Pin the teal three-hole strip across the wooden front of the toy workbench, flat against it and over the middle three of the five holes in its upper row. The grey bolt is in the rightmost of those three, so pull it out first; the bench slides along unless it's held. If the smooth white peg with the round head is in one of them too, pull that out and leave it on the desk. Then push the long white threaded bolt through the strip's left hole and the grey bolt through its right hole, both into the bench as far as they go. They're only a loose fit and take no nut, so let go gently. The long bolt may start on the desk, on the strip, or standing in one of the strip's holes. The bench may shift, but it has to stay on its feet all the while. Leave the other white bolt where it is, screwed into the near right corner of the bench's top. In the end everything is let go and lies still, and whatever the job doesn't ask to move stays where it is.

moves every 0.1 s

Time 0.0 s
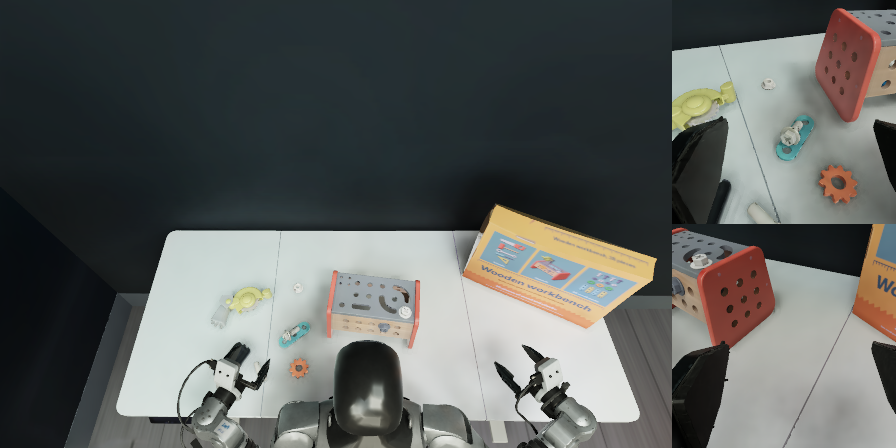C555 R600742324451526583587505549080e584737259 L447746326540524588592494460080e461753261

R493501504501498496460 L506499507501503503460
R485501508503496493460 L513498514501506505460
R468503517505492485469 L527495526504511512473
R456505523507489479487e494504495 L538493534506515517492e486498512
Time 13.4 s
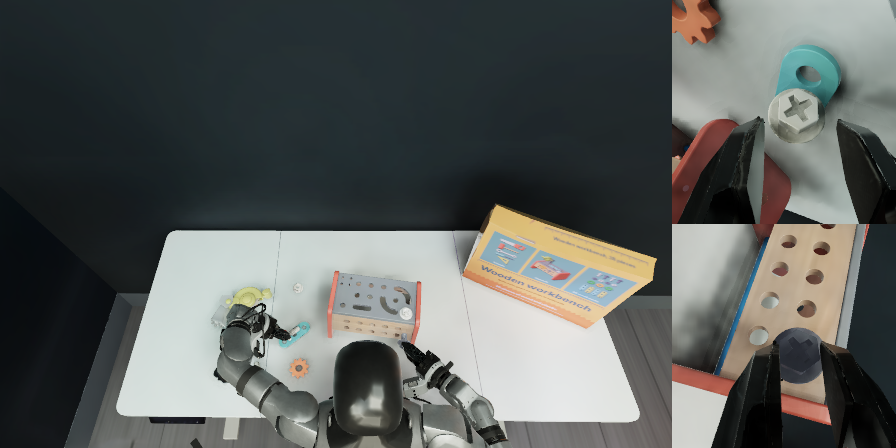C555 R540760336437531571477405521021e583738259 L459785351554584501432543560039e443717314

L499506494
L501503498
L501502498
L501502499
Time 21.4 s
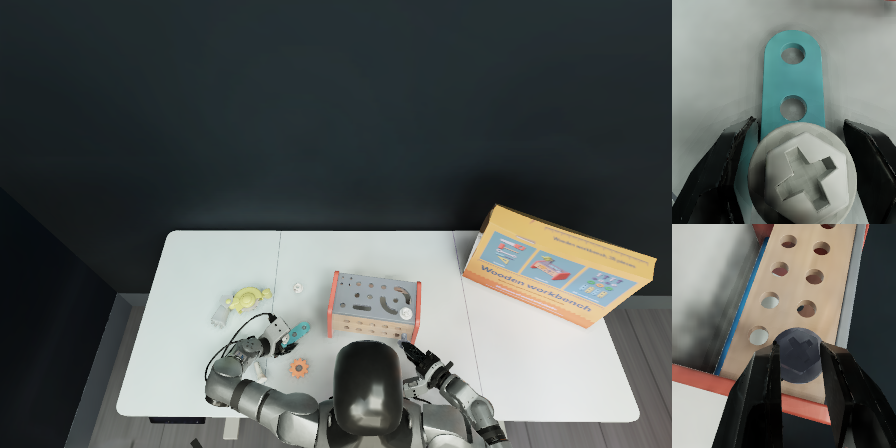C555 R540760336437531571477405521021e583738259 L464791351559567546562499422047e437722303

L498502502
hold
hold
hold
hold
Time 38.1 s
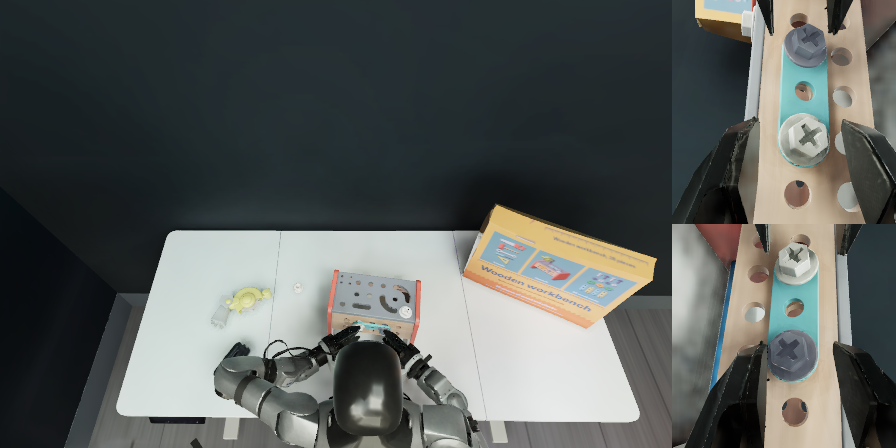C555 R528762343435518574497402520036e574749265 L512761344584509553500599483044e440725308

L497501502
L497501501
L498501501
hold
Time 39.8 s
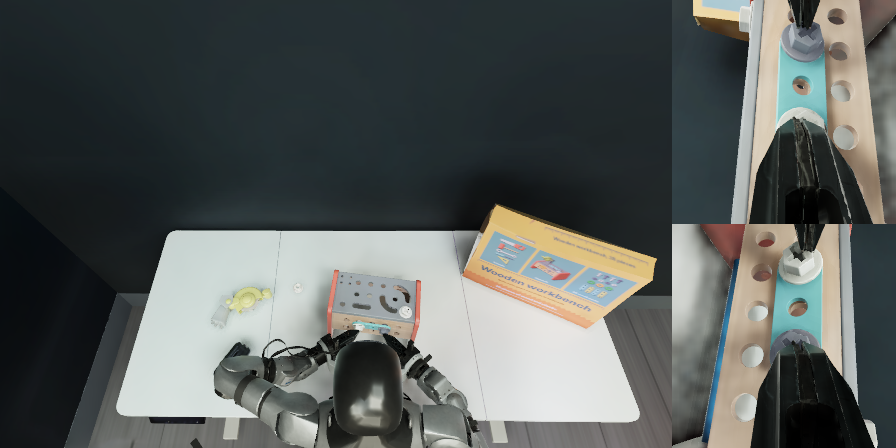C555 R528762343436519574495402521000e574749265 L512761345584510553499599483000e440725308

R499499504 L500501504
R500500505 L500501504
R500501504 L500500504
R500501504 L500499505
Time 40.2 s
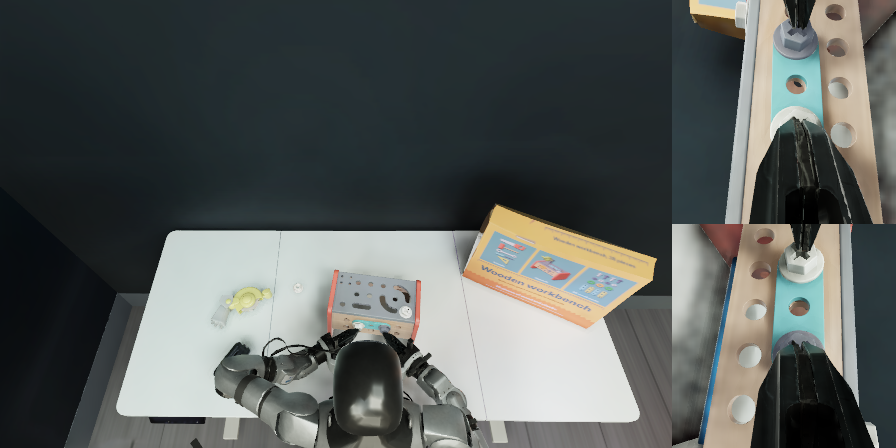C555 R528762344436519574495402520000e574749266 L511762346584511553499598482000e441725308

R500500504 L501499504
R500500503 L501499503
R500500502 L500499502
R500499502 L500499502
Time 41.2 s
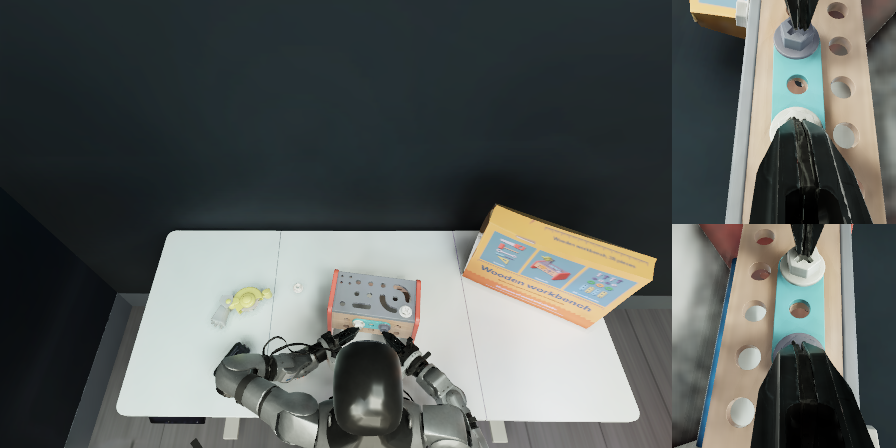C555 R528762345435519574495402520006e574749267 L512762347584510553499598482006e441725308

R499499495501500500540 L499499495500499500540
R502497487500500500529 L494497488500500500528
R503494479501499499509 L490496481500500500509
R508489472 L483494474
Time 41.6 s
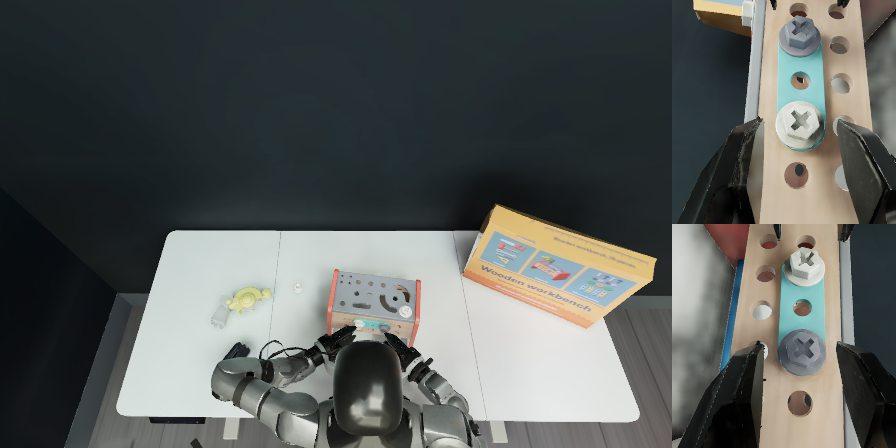C555 R530762340437519575496402522040e575747262 L509760343583510555499598483040e439723306

R513486470 L480493470
R511487475 L482494475
R508488482 L489495478
R503492490 L495498486
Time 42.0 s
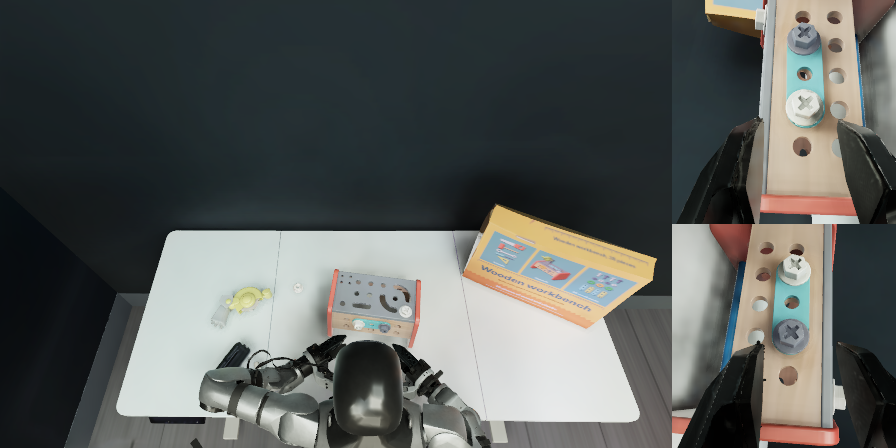C555 R534758333437519575495402520040e577741255 L503758337583509555499599484040e435718300

R501496494 L499501491
R499497497 L501502494
R499499497 L500503494
R499500497 L500503494
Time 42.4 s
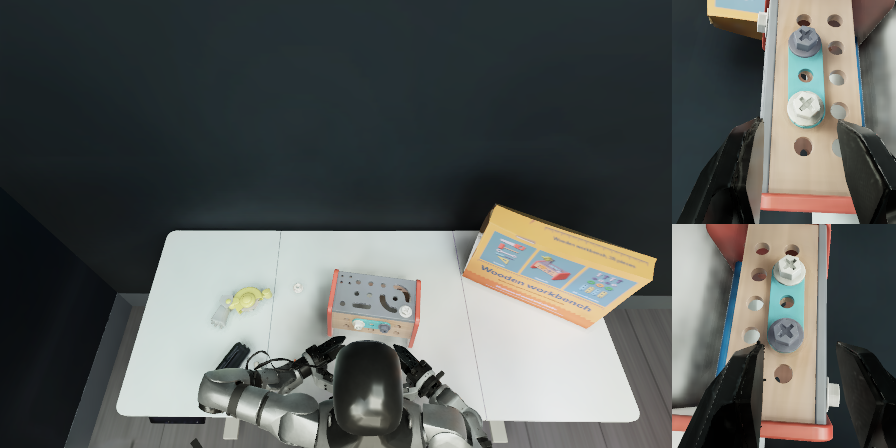C555 R534758332436518575495402519040e577740254 L502758336583509555500599484040e435717299

R499500497 L500503495
R499500498 L500501497
L500501498
hold
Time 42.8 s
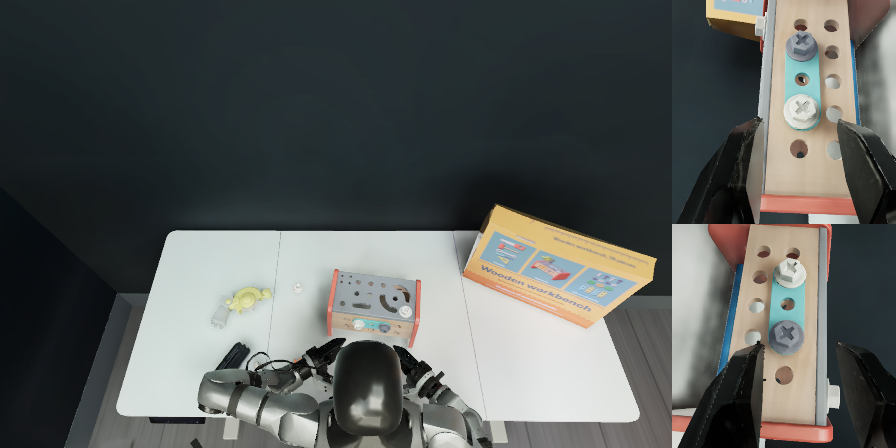C555 R534758332436518575495402519040e577740254 L503758335583510554500598483040e435718299

hold
hold
hold
hold
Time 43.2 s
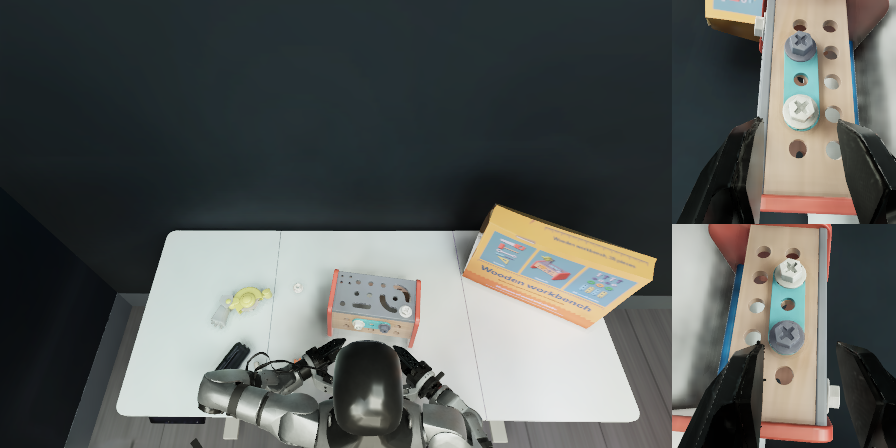C555 R534758332436518574495402519040e577740254 L503758335583510554500598482040e435718299

hold
hold
hold
hold
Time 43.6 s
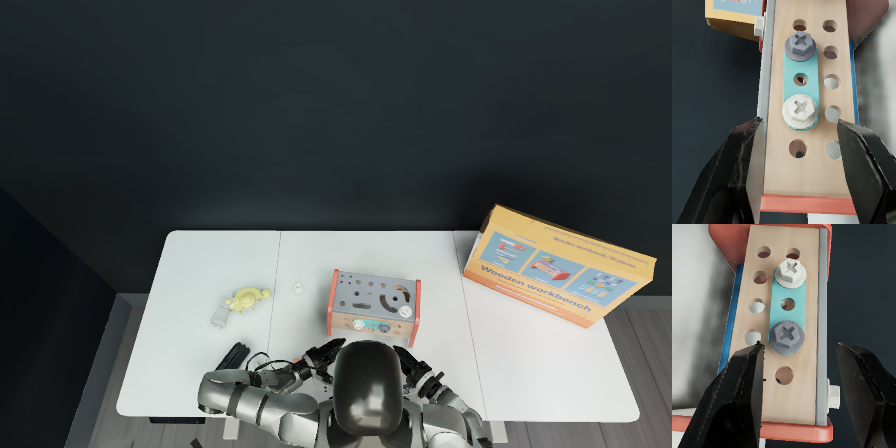C555 R534758332436518574495402519040e577740254 L503758335583510554500598482040e435718299

hold
hold
hold
hold
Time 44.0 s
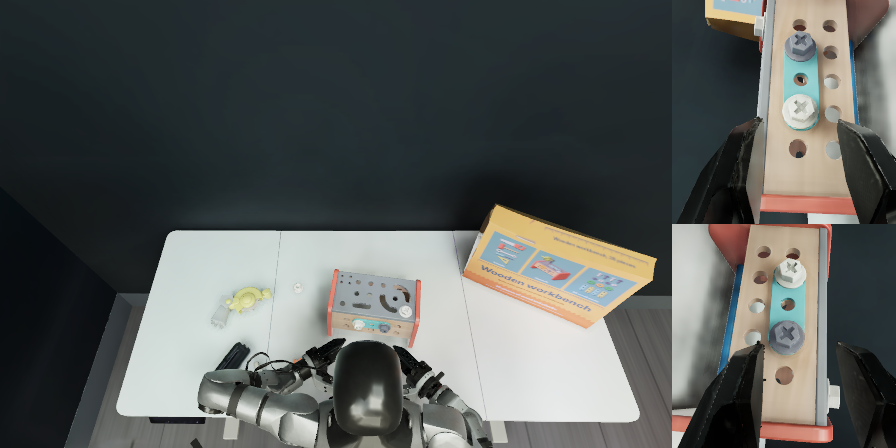C555 R534758332436518574495402519040e577740254 L503758335583510554500598482040e435718299

done
